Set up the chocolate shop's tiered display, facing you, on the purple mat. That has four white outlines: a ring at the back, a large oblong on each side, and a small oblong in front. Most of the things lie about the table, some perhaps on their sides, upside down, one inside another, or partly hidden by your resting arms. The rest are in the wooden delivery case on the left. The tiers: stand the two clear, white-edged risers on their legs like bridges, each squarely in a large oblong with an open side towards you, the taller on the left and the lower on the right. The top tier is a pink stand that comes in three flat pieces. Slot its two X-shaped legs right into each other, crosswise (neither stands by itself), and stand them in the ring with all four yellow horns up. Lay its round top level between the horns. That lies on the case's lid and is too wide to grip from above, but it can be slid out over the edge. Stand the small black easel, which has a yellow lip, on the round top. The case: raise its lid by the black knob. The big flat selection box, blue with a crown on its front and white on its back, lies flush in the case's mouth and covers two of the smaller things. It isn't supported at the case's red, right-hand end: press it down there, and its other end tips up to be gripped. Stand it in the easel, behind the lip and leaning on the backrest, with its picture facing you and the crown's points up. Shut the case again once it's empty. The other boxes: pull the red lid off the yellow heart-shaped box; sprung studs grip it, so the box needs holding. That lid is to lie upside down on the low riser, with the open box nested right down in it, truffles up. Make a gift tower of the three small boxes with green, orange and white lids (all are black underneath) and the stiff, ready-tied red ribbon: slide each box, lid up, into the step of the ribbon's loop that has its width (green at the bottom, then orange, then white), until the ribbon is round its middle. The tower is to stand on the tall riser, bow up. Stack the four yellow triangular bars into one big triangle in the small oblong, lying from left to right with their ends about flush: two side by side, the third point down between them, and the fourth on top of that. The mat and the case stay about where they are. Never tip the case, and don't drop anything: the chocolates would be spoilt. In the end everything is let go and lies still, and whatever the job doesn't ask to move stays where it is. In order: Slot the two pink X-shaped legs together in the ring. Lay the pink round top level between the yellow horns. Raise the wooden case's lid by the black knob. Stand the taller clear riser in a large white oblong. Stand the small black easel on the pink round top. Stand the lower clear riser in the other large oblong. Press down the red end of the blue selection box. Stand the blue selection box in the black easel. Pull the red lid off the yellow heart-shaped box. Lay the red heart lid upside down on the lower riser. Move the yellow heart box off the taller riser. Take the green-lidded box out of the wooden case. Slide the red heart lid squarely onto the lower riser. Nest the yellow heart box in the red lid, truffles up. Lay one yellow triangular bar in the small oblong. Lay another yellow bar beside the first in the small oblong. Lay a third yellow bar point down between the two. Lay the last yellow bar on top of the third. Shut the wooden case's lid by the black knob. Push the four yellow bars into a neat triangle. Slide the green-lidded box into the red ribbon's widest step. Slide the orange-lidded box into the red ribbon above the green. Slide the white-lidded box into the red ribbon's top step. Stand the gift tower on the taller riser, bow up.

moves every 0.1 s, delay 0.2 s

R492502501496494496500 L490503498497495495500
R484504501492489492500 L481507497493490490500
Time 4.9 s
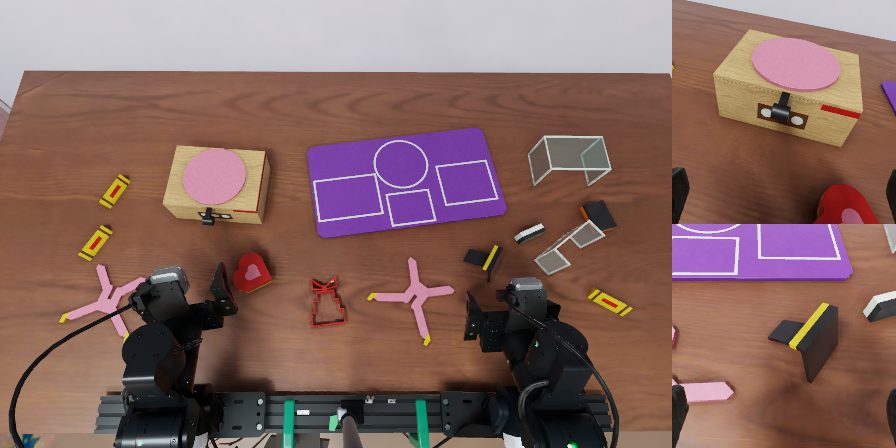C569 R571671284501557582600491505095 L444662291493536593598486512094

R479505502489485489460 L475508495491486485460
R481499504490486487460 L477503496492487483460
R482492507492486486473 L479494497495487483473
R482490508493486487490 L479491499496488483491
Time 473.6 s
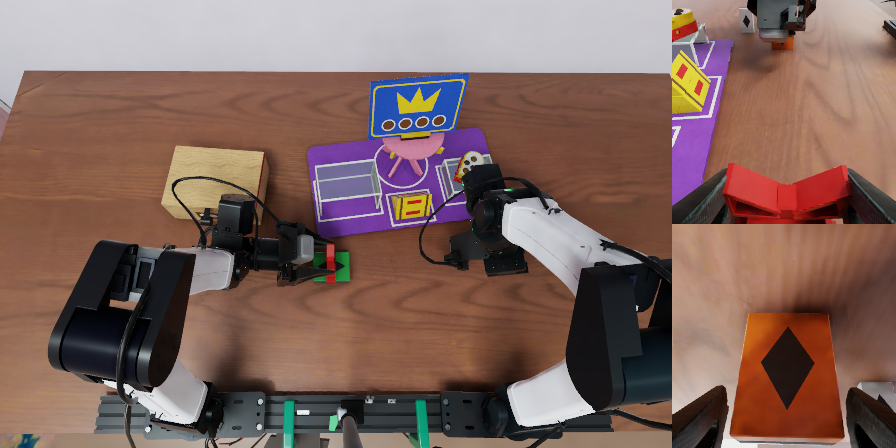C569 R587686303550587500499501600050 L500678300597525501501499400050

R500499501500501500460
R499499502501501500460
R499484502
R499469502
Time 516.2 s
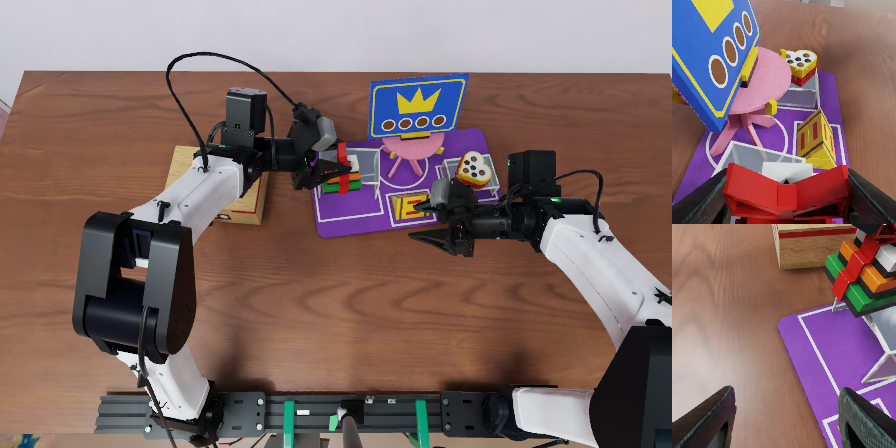C569 R535658311416550519522500598049 L506656340593534517519495402050

L507475497505507492490
L507475497505507492490
L507475497505507492490
L507475497505507492490
L507477496503507493490
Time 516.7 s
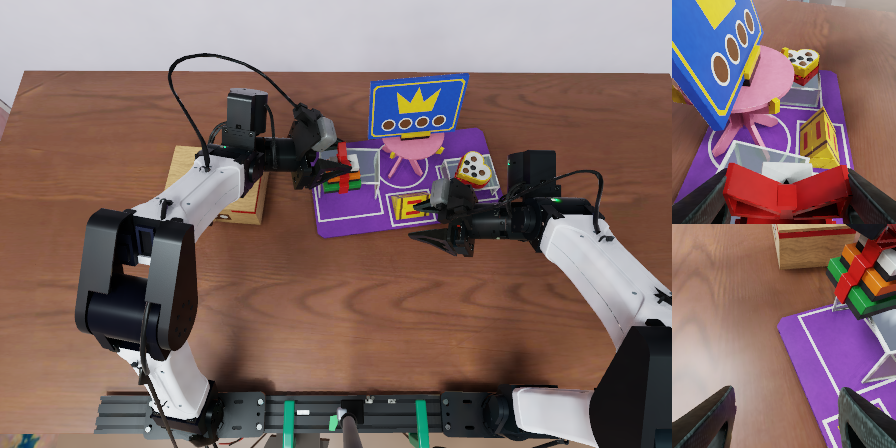C569 R535658311416550519522500598049 L506656341593533517519496402050

L506479496502506493490
L505481497503505494490
L503486497502504496490
L502491498501502498490
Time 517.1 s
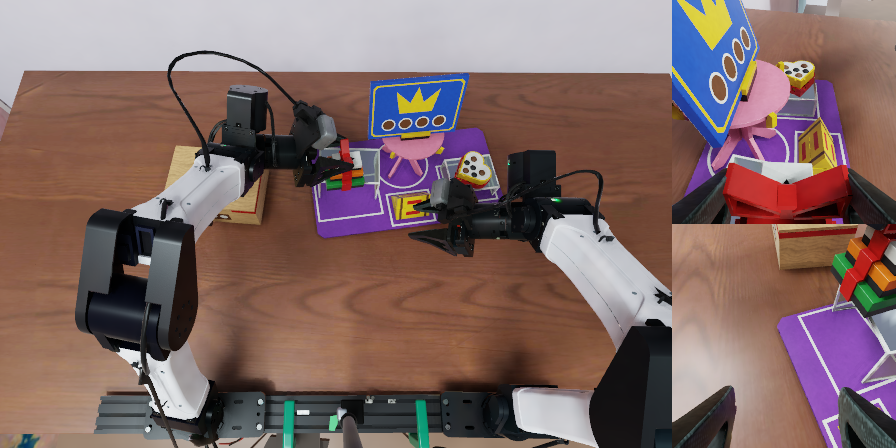C569 R535658311416550519522500598049 L507654341594529515516497401050

L501494499
L500497499
L499498500
L499498500
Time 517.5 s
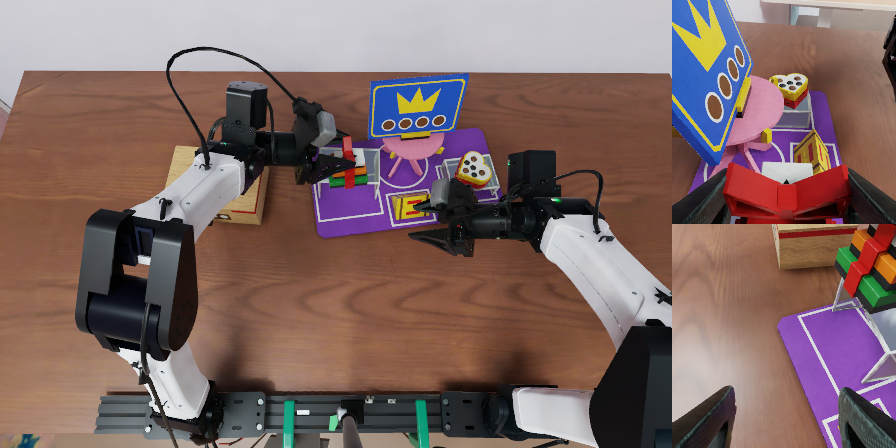C569 R535658311416550519522500598049 L508651340596526512514498401050

L499498500
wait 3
L499498500
hold
L499498500
L501502501
L503506501501501500490
L502510501
L502512501
L502515501
L502519500
L502523499
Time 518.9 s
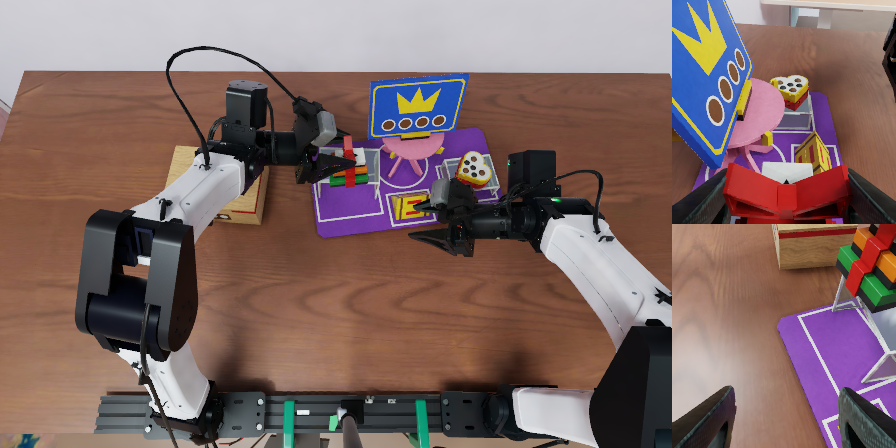C569 R535658311416550519522500598049 L508651341596526513513499401050

L502526498497500501490
L501527497496500501490
L501528497494500501490
L501528497494500501490
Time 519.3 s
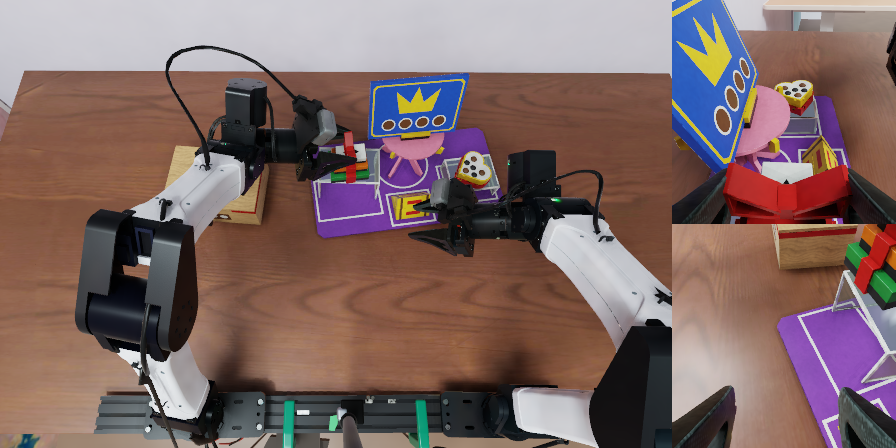C569 R535658311416550519522500598049 L509650342596524514513504401050

L501527497494500501490
L500528496493500502490
L500528496492500502490
L500524497494500501490
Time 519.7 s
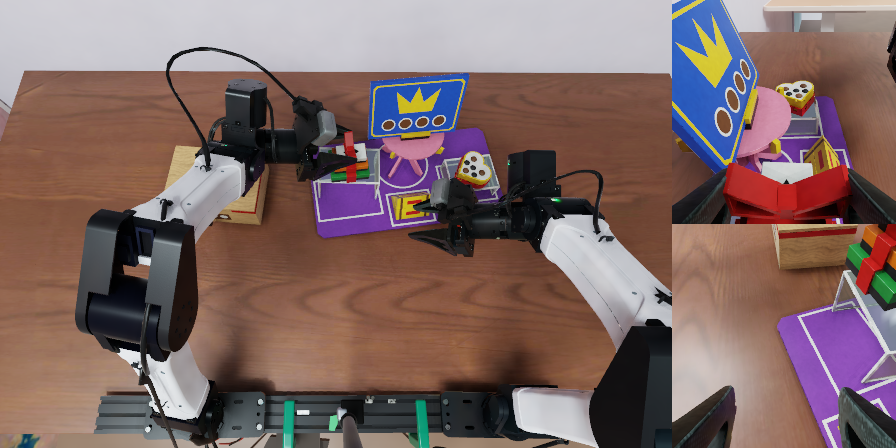C569 R535658311416550519522500598049 L509650342596524514513504401050

L500515498496500501490
L500506499
hold
hold
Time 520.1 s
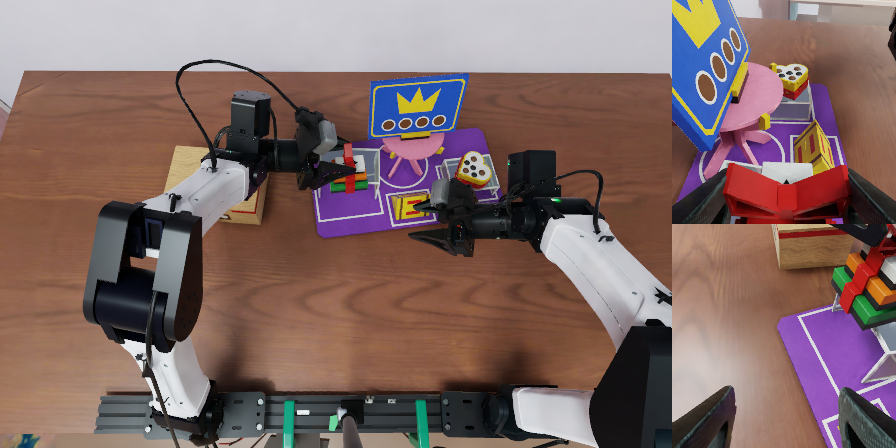C569 R535658311416550519522500598049 L509657340596526512513498401050

hold
R498504505500509501500 L500491501
R495508509500517501500 L500484501
R493516504493523502474 L496476501
R493524501486526502474 L491470502503500500490
R495529504484529502488 L481466502505500499490
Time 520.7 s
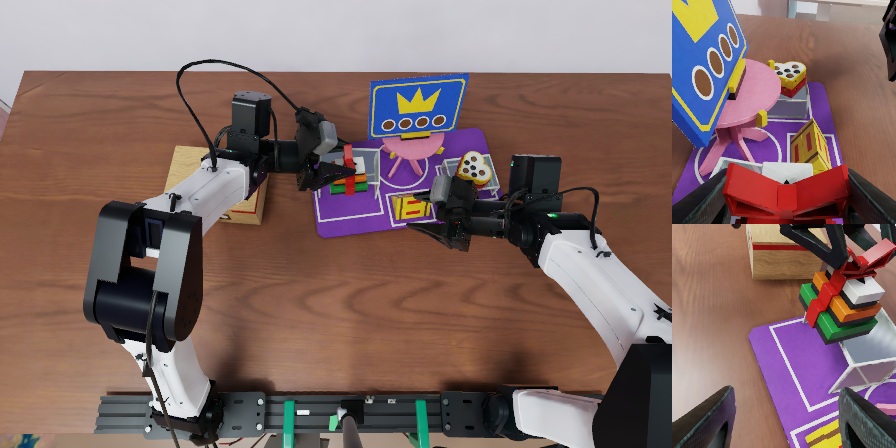C569 R534657315417545532529487595043 L508657340596527511513495401050

R497529507485531502500 L473463504508500498490
R499528509486533501500 L462463506511500498490
R502529511487534501500 L457462507513501497490
R504528513490534501500 L457463506515502496490
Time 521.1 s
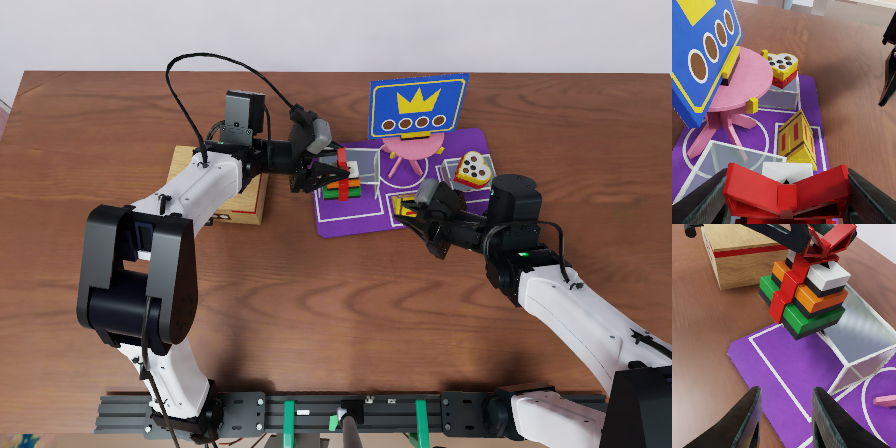C569 R529661317424544549550491586025 L504656338595531509514486402050

R506528514491535501500 L458464506517503496490
R507532514490535500500 L472469505517503496490
R508535514490536499500 L485474507518503496490
R510534514492536499500 L495481505513503496490
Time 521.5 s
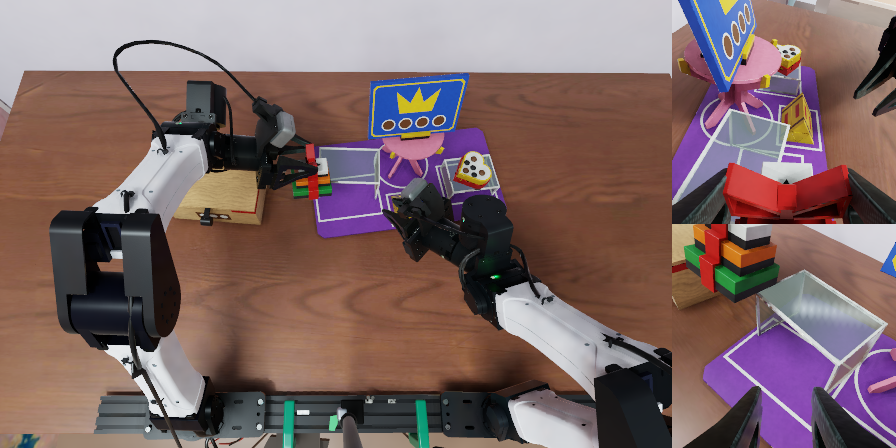C569 R525663320437542566571495571025 L490652338594531510515486402050

R512532514494536499500 L497482504509502496490
R514532514494537499500 L497483504507502496490
R513529514496537499500 L497483504506501496490
R511521517498536499500 L496486503505501497490
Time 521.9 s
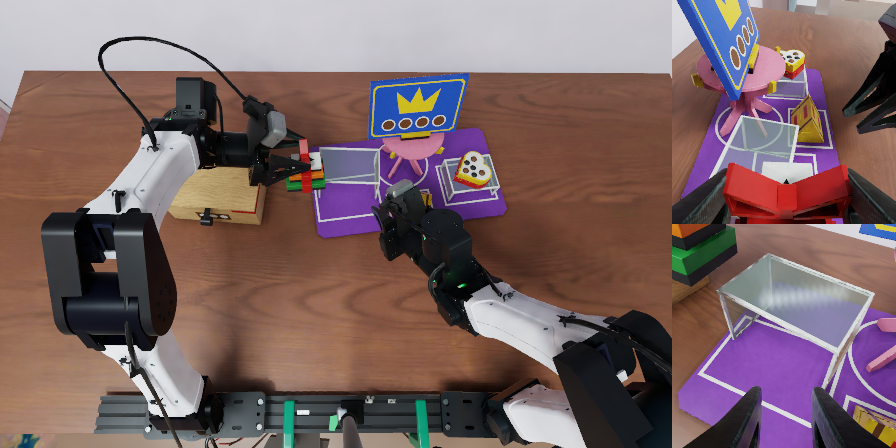C569 R521671324456546578587499549025 L489650339595530511513494401050

R509512520501536500500 L496492502
R509510520502535500500 L498494502
R510512516502533499500 L499498501
R512510512502528499500
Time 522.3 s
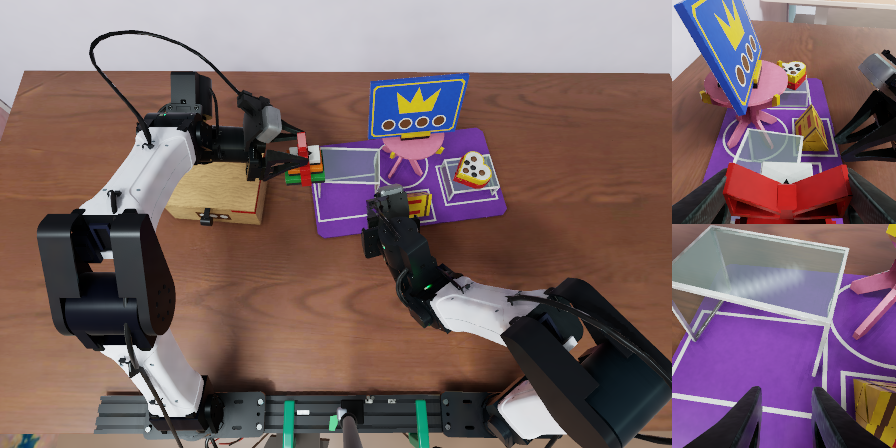C569 R520678327480549585597500523025 L488647340596526511512499401050

R512507511503520499500
R512505511503514499500
R510507510502509498500
R508507511502507498500
